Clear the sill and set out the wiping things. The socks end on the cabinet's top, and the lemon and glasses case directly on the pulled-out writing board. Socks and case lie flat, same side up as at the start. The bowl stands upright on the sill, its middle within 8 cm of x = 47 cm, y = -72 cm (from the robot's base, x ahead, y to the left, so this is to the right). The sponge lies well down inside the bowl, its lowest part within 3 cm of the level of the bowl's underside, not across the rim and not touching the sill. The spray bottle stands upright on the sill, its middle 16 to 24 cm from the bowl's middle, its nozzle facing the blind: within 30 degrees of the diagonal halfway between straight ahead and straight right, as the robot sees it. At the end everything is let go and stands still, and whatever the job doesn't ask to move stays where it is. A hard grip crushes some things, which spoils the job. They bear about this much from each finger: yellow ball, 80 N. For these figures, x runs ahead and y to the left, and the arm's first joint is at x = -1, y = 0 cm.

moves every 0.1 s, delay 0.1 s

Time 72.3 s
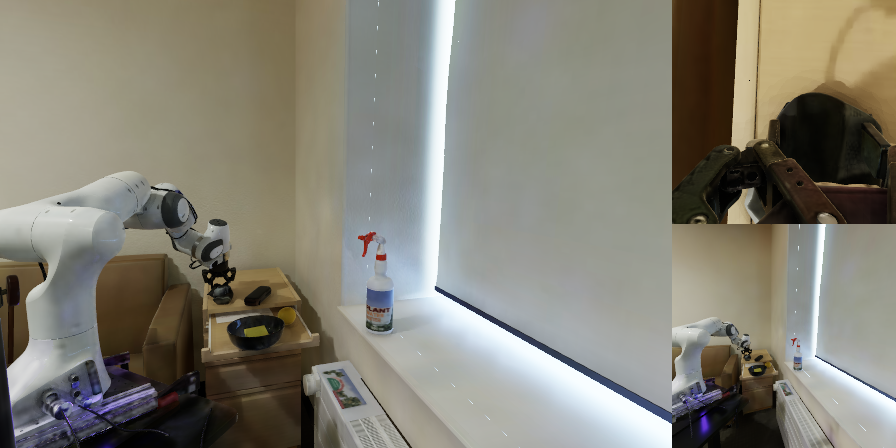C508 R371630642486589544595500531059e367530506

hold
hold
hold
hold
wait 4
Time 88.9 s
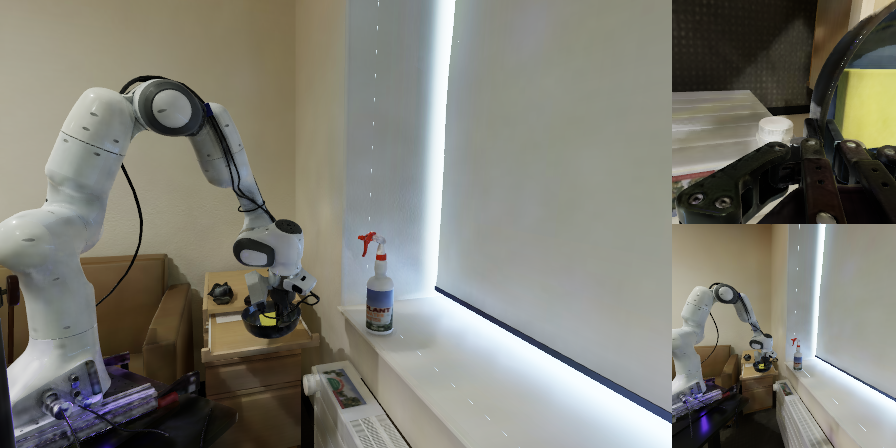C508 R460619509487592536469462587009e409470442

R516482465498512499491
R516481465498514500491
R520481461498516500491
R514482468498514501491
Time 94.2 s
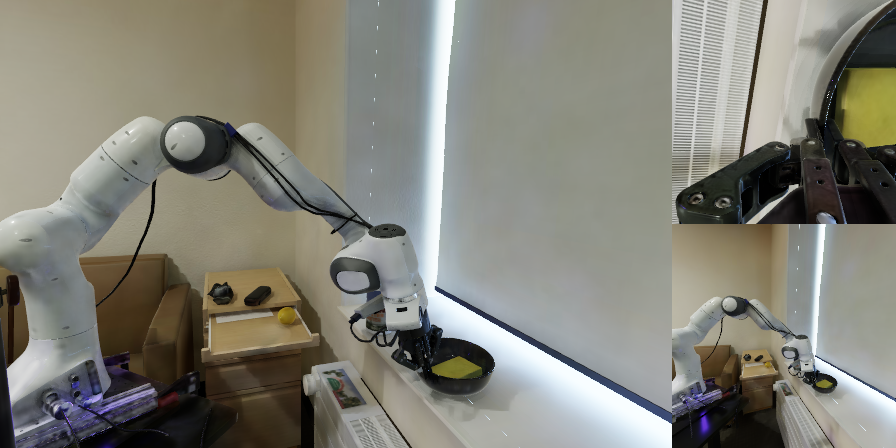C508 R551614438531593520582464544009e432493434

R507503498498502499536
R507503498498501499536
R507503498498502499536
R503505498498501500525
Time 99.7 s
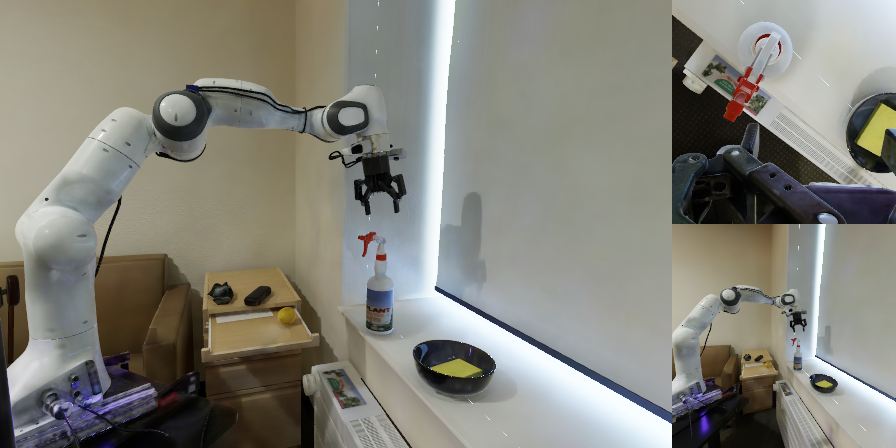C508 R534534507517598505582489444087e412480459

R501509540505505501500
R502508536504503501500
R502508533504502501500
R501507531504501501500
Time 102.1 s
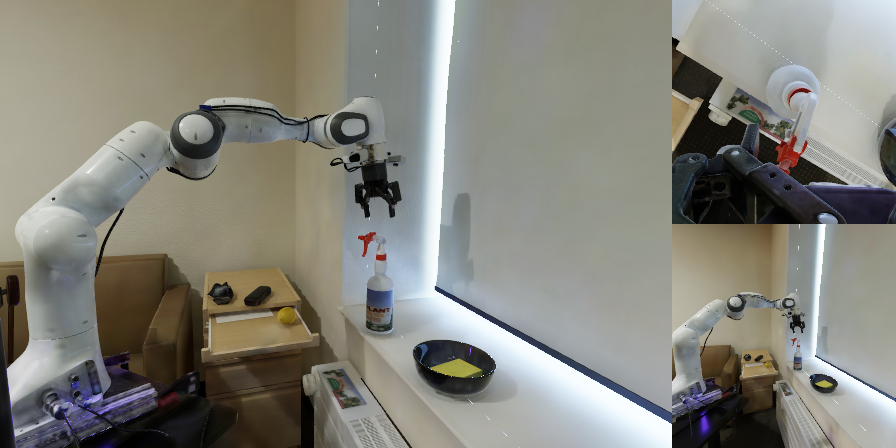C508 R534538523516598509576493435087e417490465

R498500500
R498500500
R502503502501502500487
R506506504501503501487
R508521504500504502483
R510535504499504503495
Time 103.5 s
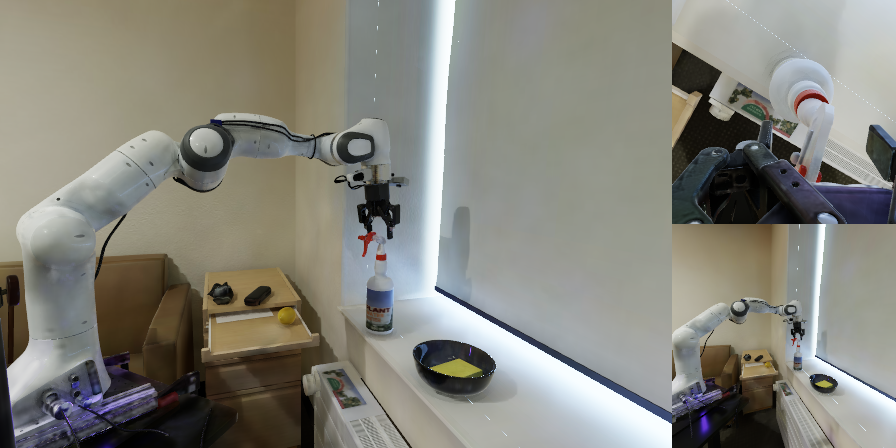C508 R534553524510599506575497434070e421497467

R508511501
R506508501
R504504502498501498460
R504501501499501498460
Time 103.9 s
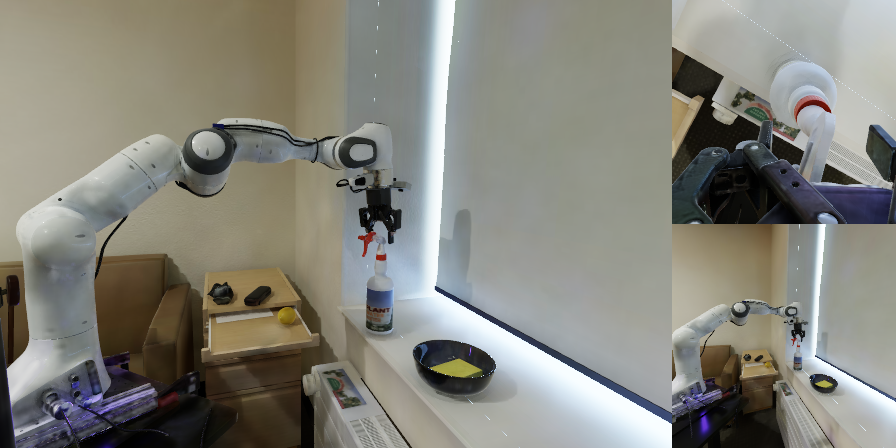C508 R535556524509599507574498433070e422500467

R504501501499501498460
R504501500499501499460
R504502500499501499463
R503502501499501499471
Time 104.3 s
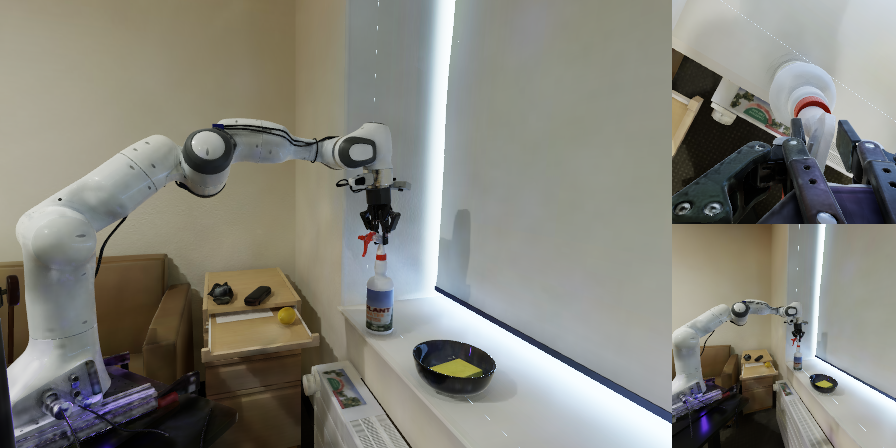C508 R536556524510599507574498433025e422500468

R502503501499501499478
R501503500499501500478
R501502499499501500478
R501502499
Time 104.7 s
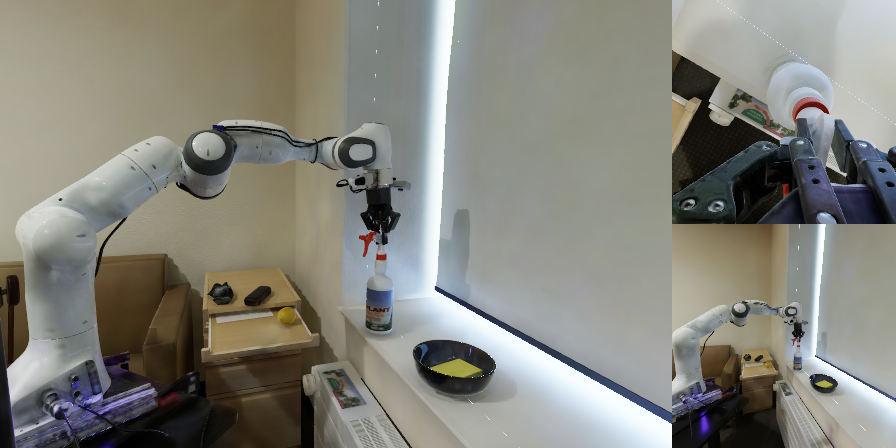C508 R536556524510599506574497433021e422501468

R501502499
R501502499
R501502498
R501498498
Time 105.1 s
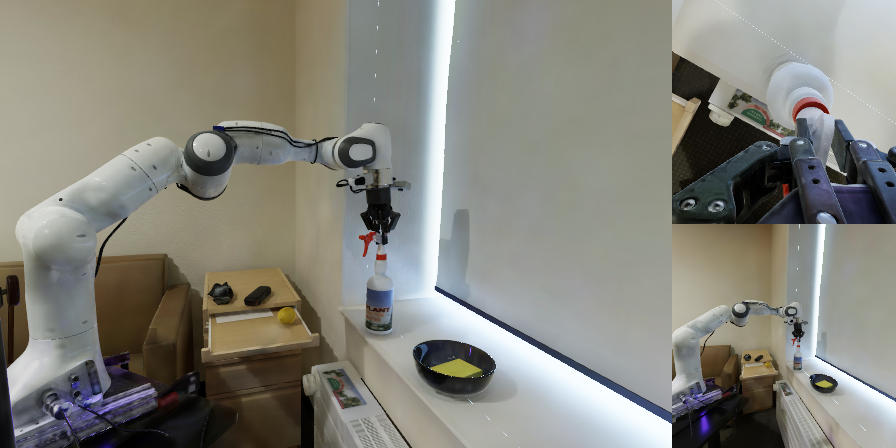C508 R536556525510599506573496432021e422501468

R500493498
R499488497
R498483497
R498483497
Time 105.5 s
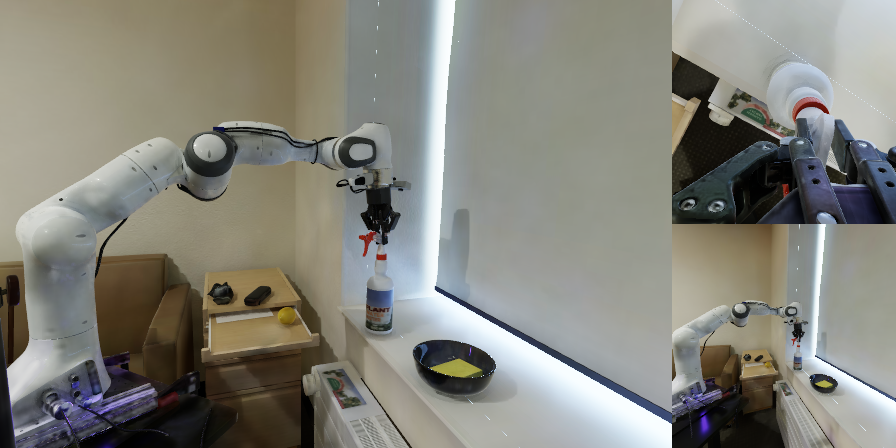C508 R536556524510599505573496432021e423501468

R499483498
R499485499
R499486500
R499488500
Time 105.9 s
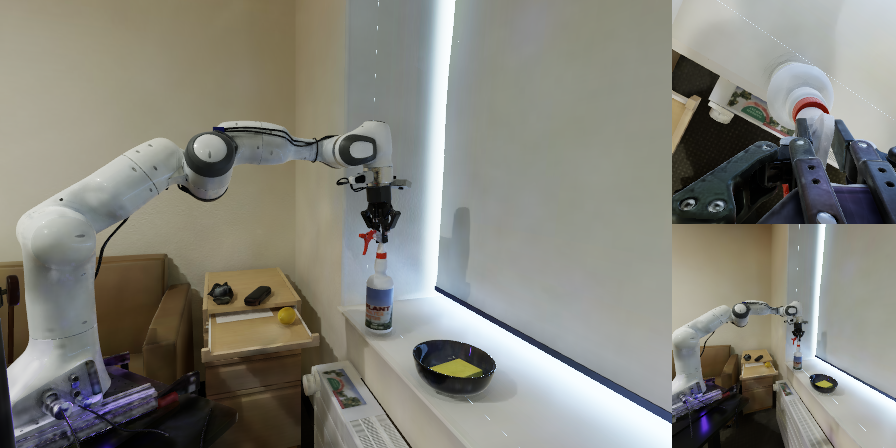C508 R536554524510599505573496432021e423502467

R499488500
R499489499
R499491499
R499495499
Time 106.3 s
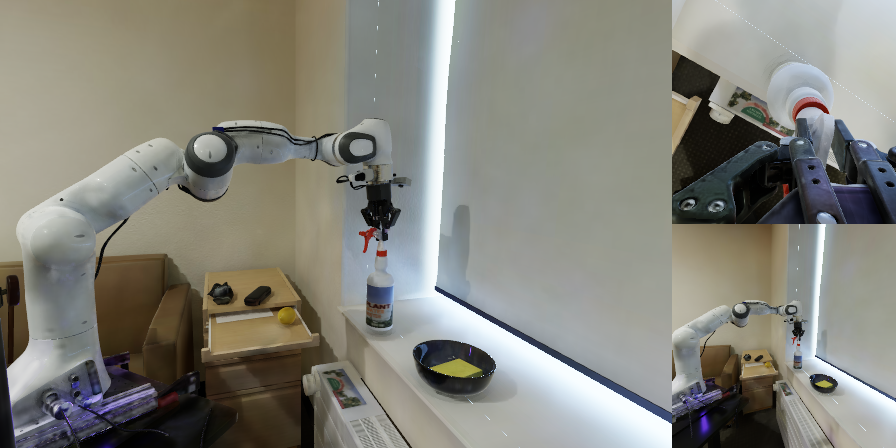C508 R536552524510599505573496432021e424502467

R498497499
R498499499
R498499500
R498499500
R498499500
R498499500
R498499500
R498499500
R498499500
hold
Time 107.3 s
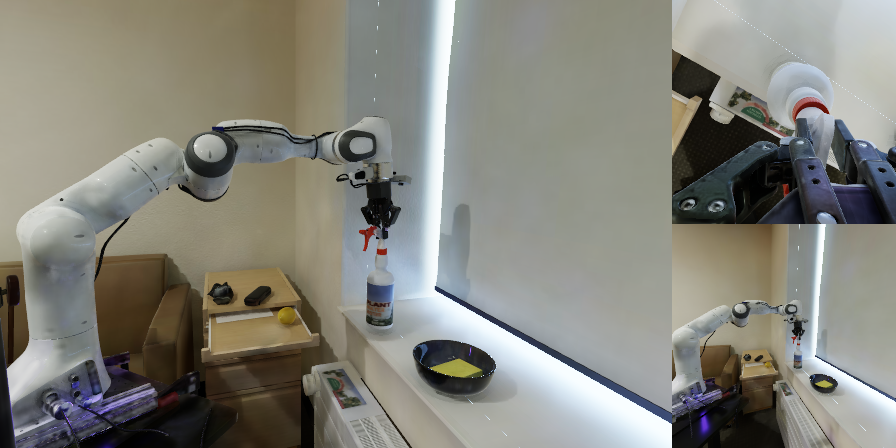C508 R536551524511599506573496432021e424502467

hold
R499501498
R499502498
R500501499
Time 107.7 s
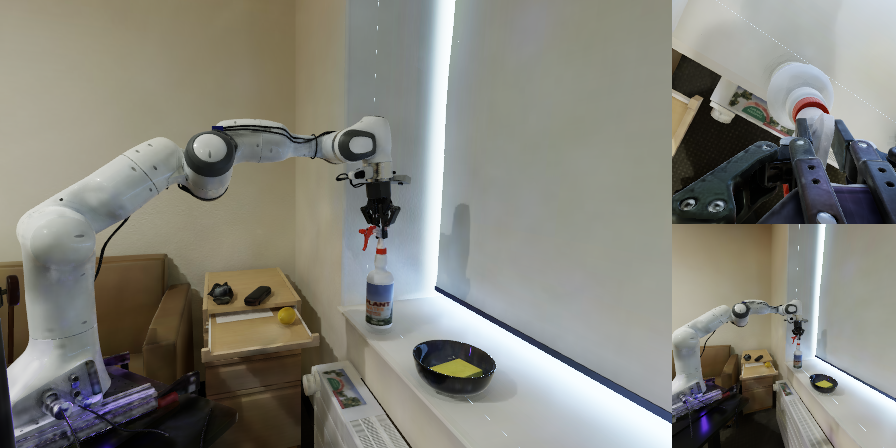C508 R536551524510599506573496432021e424501467

hold
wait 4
R501500499500497499490
R501500498500494499490
R500500494500486500490
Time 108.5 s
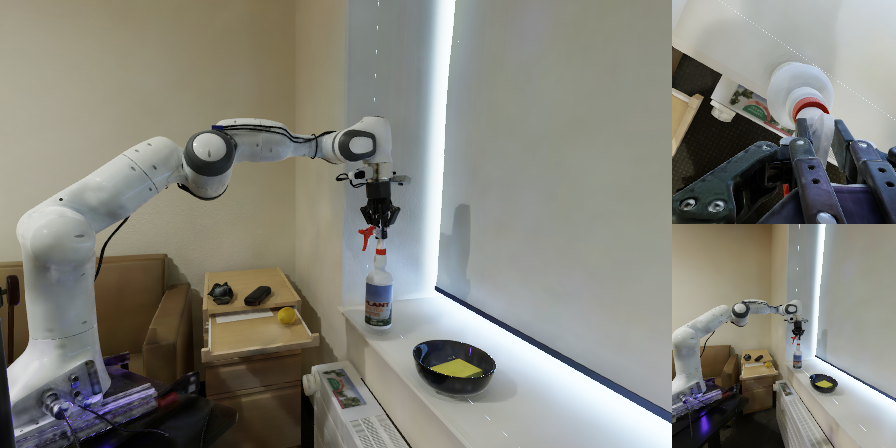C508 R535551523510599506574496432021e423501467

R499500491500480500490
R499500488501475500490
R499499486501473501490
R498499485501472501490
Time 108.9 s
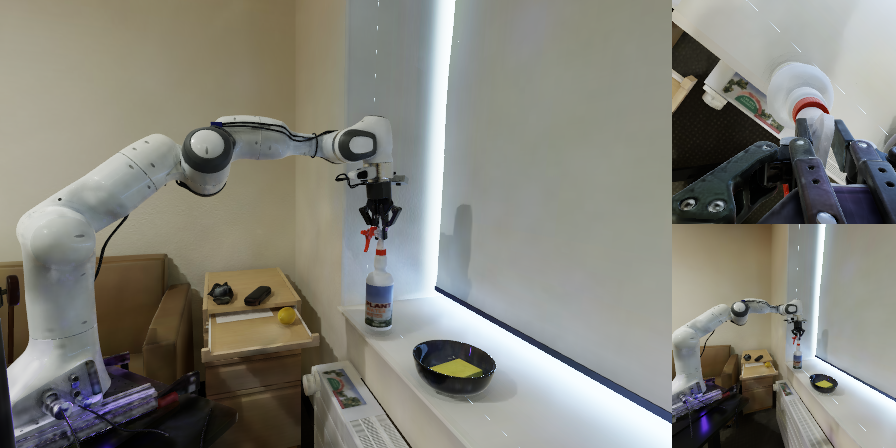C508 R535551521509599506585496447021e422499466

R499499485501472501490
R499499485501472501490
R499499485501472501490
R499499485501471501490
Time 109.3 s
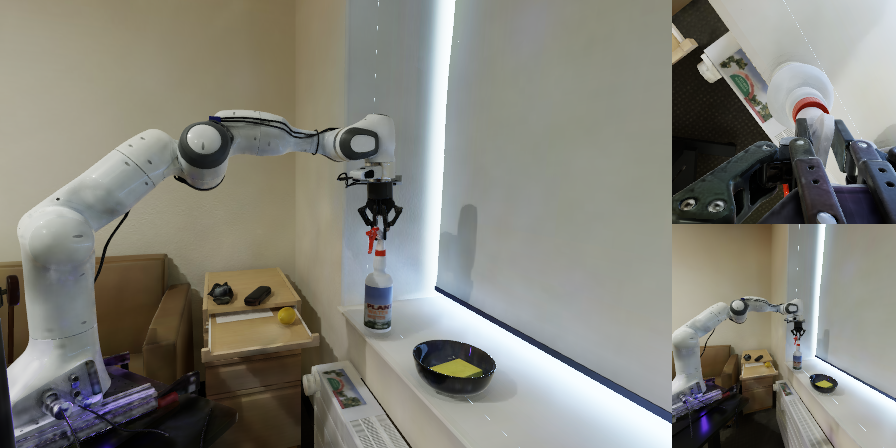C508 R534551518506599508596497473021e422496464

R499499484500471501490
R498499484500471501490
R498499483500472502490
R498499483500472502490
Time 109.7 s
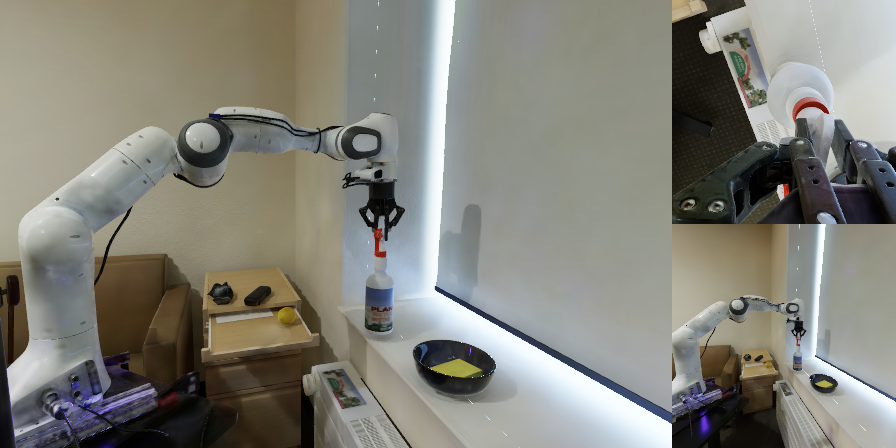C508 R534551514503600509600497502021e422494462

R498499483500472502490
R499499483500472501490
R499499484500472501490
R499499484500471501490
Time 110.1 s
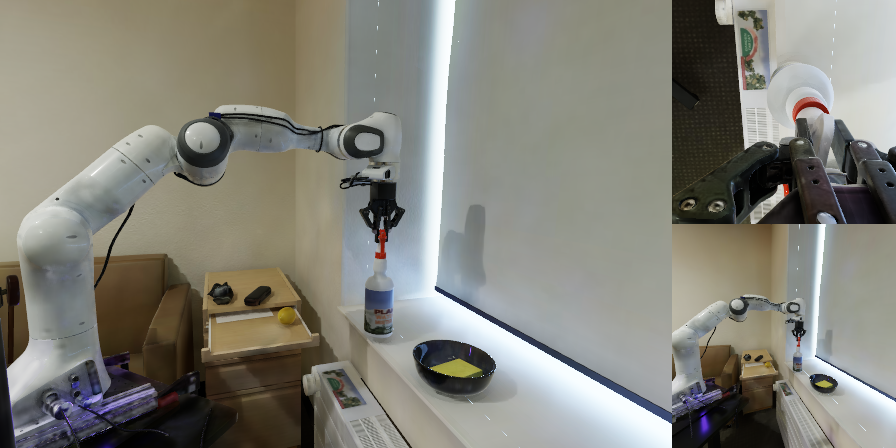C508 R533551510500600508596498529021e423494461

R498499484500471502490
R499499483500472502490
R499499483500472501490
R501499483500472501490
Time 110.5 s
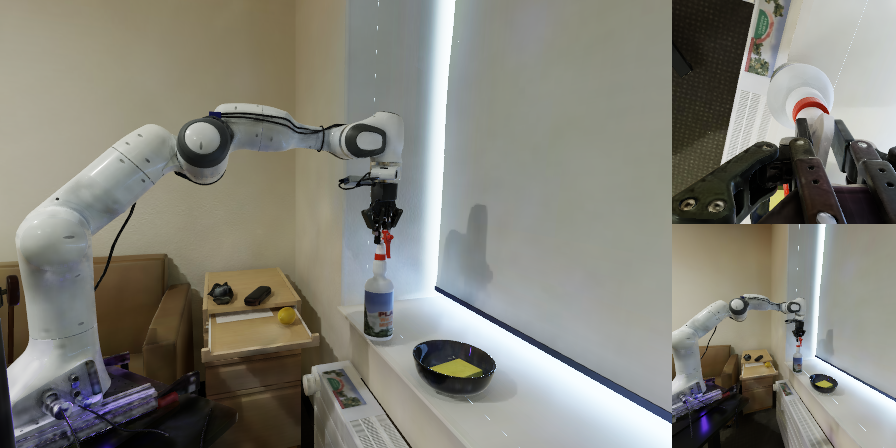C508 R533552507497600507583499556021e424494459

R501499484500472501490
R501499484500472501490
R502499484500472501490
R502498484500472500490
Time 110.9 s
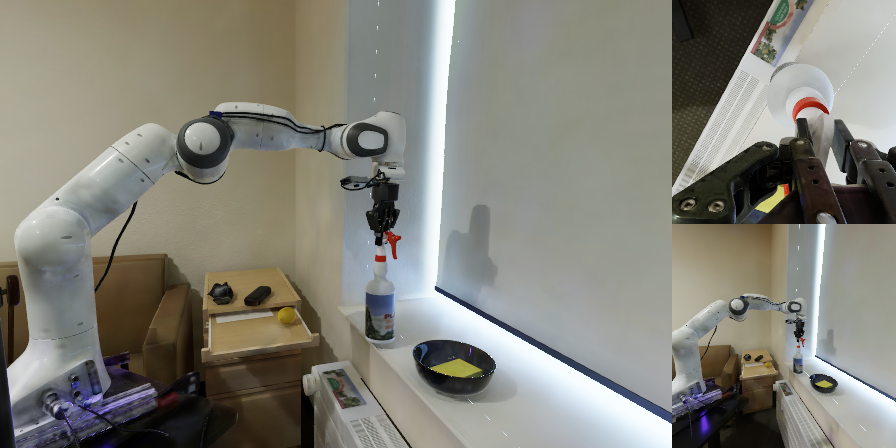C508 R532552503495600505564500577021e424493458

R503498484500472500490
R503497484500472501490
R503498484500472501490
R504498484500472501490
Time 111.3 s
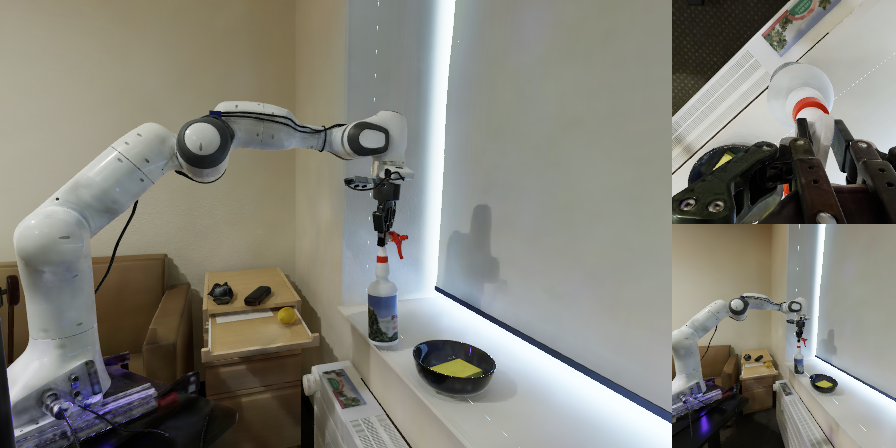C508 R533552500494600502540500592021e425493457

R506497485500472501490
R506497485500472500490
R507497486501472500490e507505493
R508497486501472500490
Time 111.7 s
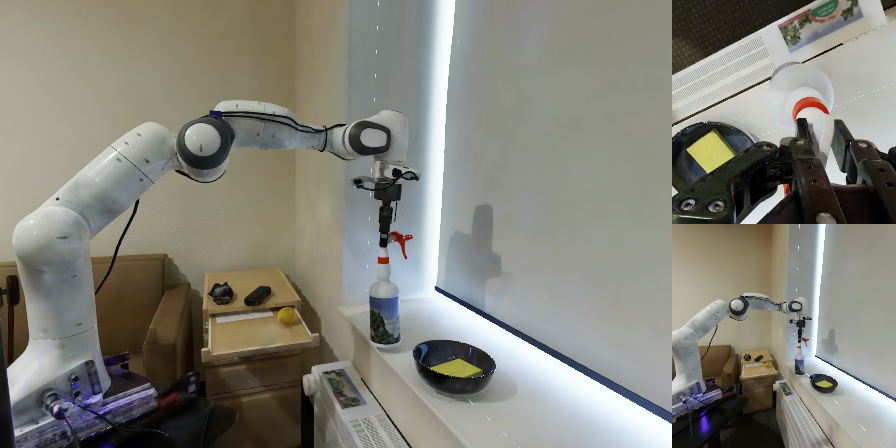C508 R533552497494600500512501599021e425493456

R509497486501472500490
R510497486501473500490
R511498486501473499490
R511499486501473499490
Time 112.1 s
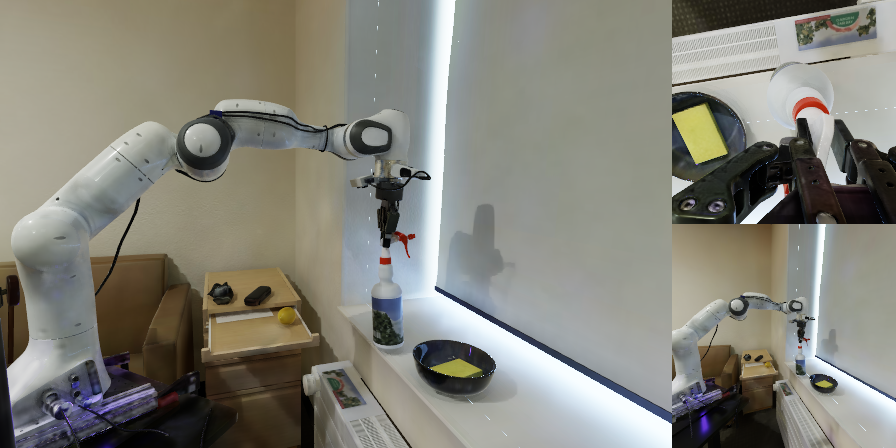C508 R534552494494600498484501599021e426493455

R511500487501474499490
R511502489501478499490
R511503490501481499490
R510506491501487499490
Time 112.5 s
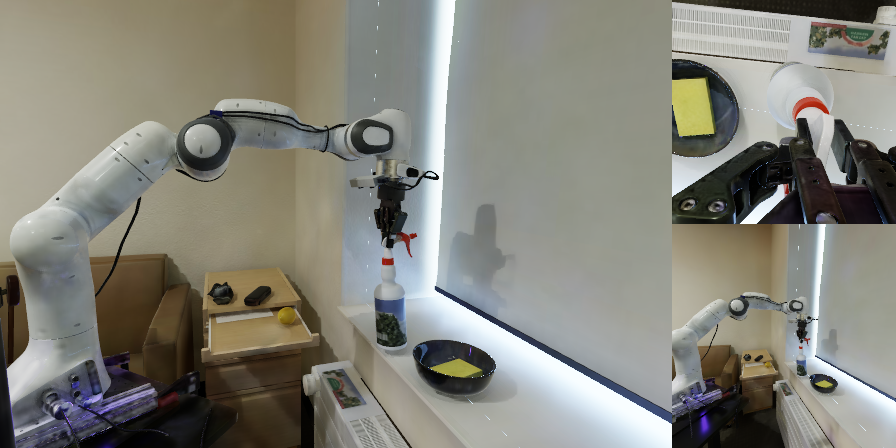C508 R535552492495600496459502591021e426493454

R509509492501491499490
R508510493501494499490
R507511494501496499490
R506511494
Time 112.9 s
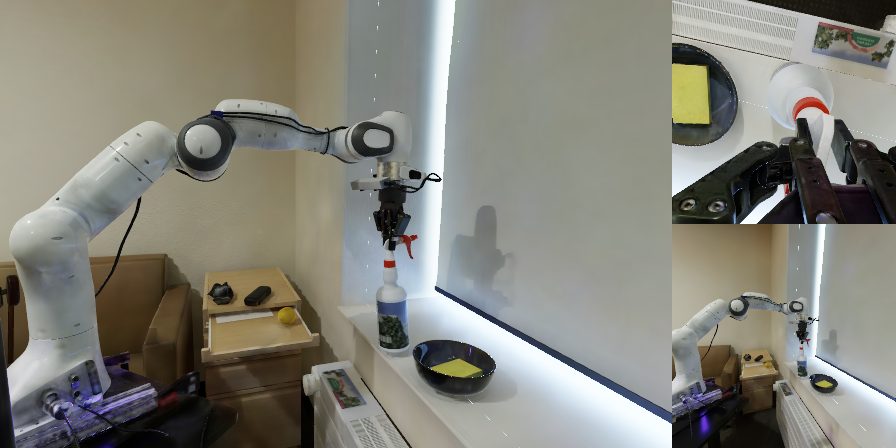C508 R536553491496600495451502587021e426493454

R506509494
R505505493
R504503493
R504503493501499500538
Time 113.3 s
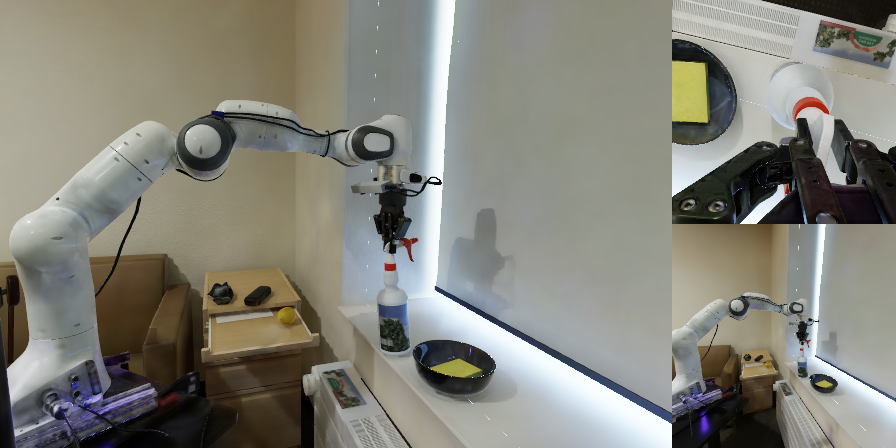C508 R537555491496600495450502587021e426493454

R504503494501500500538
R504503494501500500538
R504503494501500500529
R503503495501500500516
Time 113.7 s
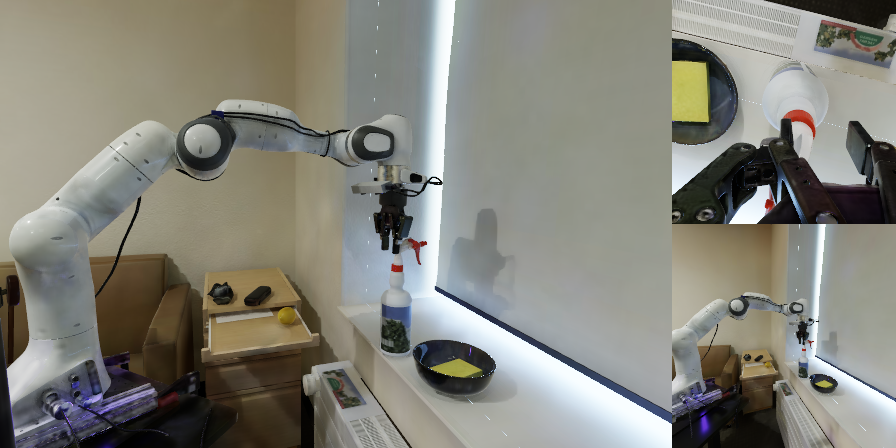C508 R537555490497600496450502587050e426493454

R502502498
hold
R499500503
R499500503
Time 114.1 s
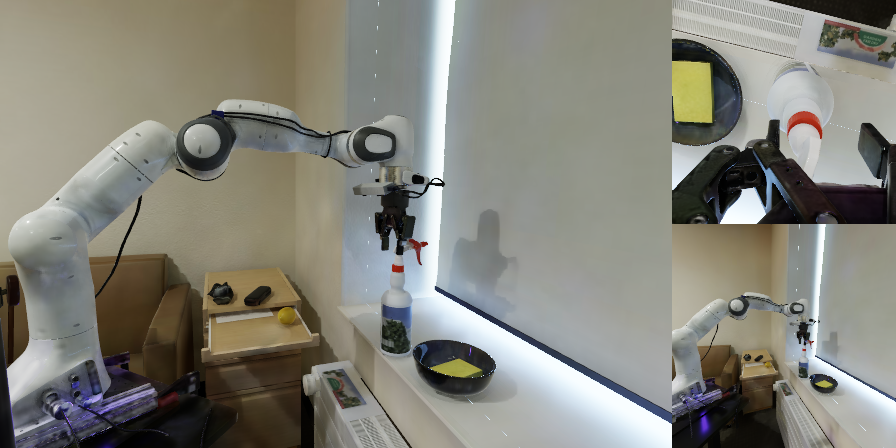C508 R538556489497600496450502587060e426493453

R499500502
hold
hold
hold
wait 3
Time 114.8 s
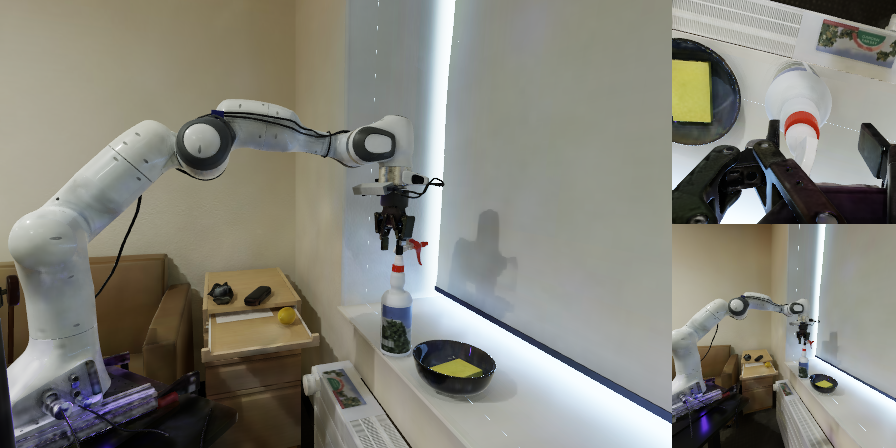C508 R538556489497600496450502587060e426492453

hold
R494495499
R487491496
R469480492
R452470488500499500500
R443476497500497500500
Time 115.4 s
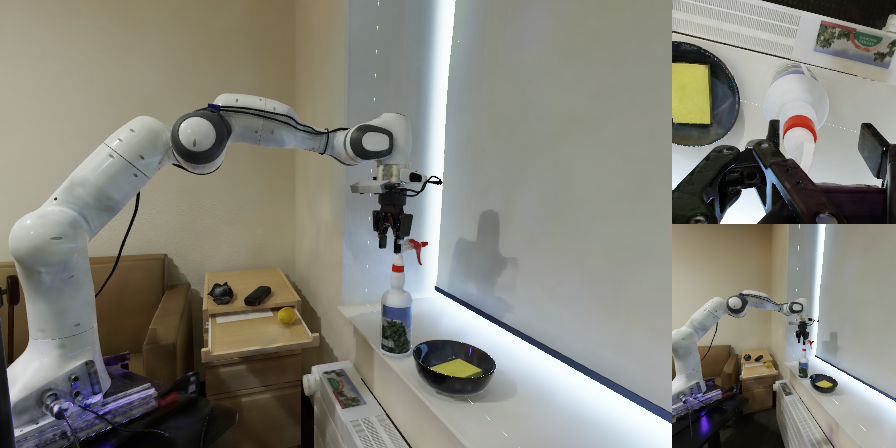C508 R535554489497600498450501587060e422488452

R441485505499496500500
R444498512498494499500
R461505508497496499500
R469513512497496498500
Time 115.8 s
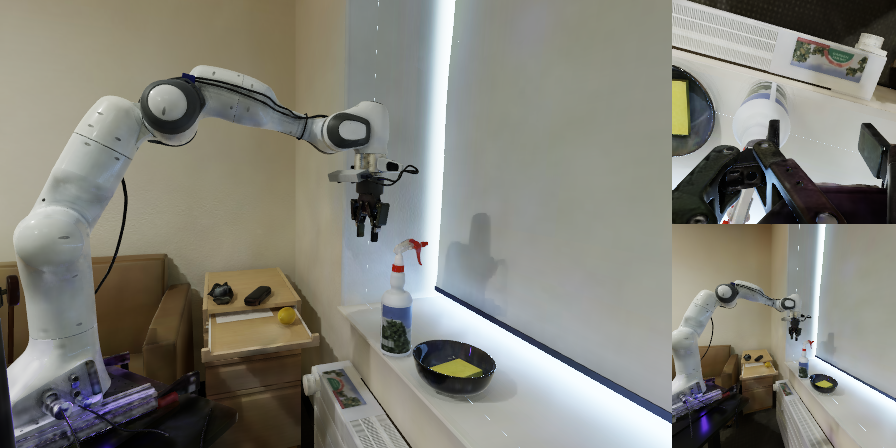C508 R519548493496600500447498585060e410473450

R475516516497496497500
R475517521497496497500
R481512517497497497500
R481511520497497497500
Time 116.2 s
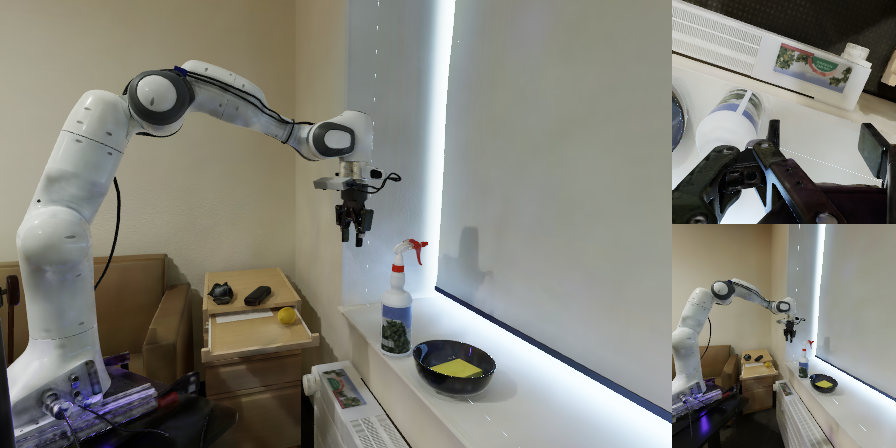C508 R510553500496600501442497581060e404469450

R482511522497497497500
R481513525498496496500
R486510519497497496500
R485511520498497496500
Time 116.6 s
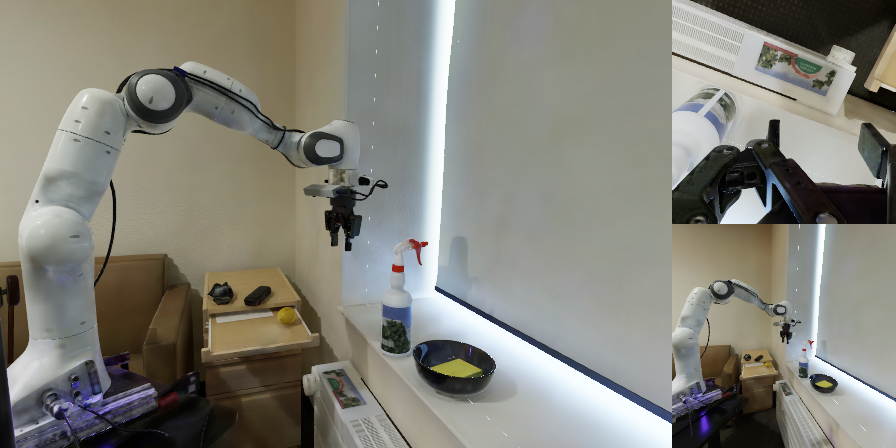C508 R503558508497600501438497578060e401468451

R485512522498497496500
R483513526498496496500
R487510520498497497500
R487511522498497497528
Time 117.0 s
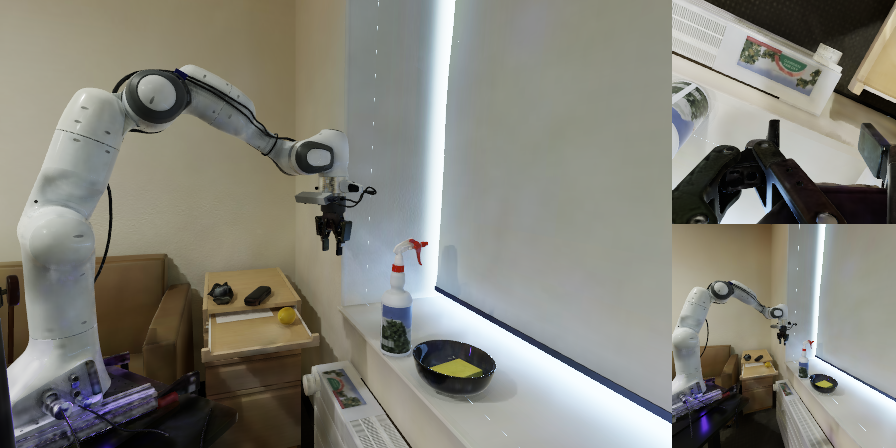C508 R496563517498600502434497575060e398467452

R487511523498497496528
R485513527498496496527
R489511521498497496514
R488512523498497496500
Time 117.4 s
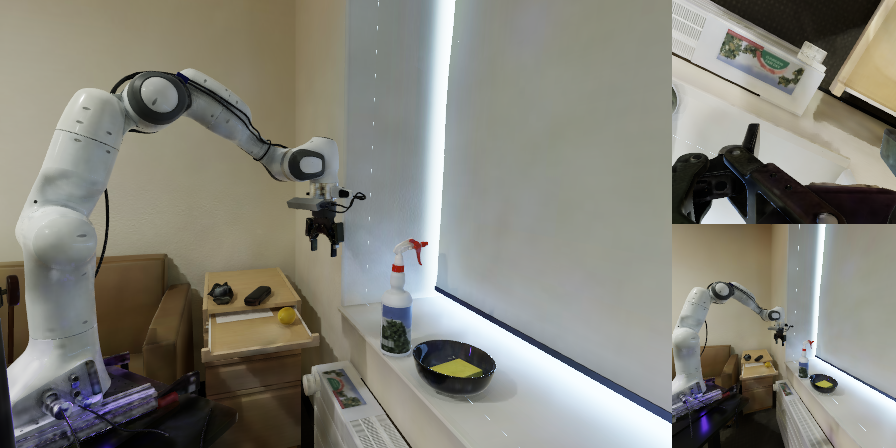C508 R490567525499600503430497571087e397467454

R488513525498497496500
R486515529499496496500
R491513523498497496500
R491515525498497496500
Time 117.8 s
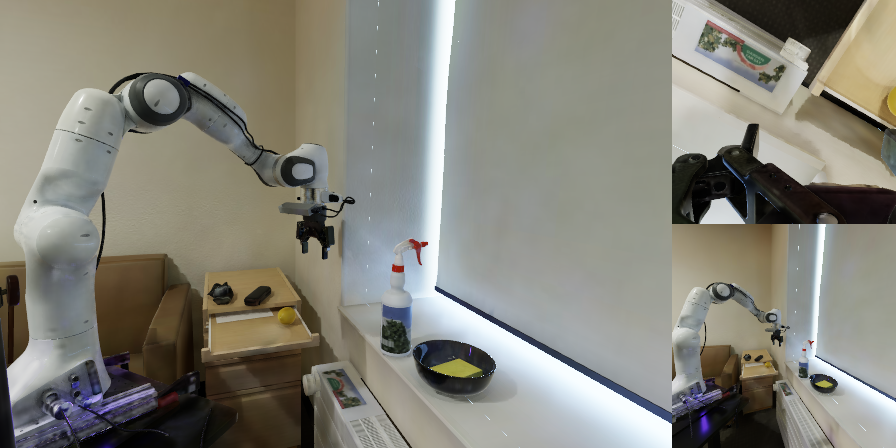C508 R482571533500600504426497568087e395467456

R491516527498496496500
R488519532499496496500
R494517526499497497500
R493519528499497496500
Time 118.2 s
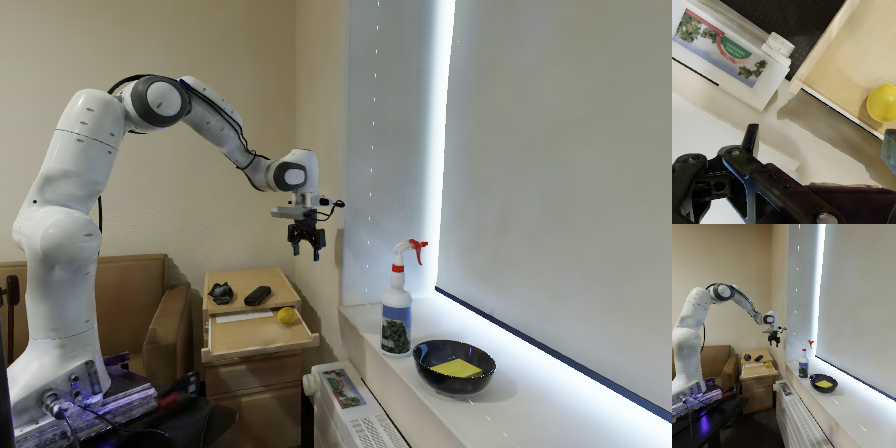C508 R475575541501600505423497563087e394468458

R492519530499496496500
R489521534499495496500
R493518528498497497500
R492518530498497496500
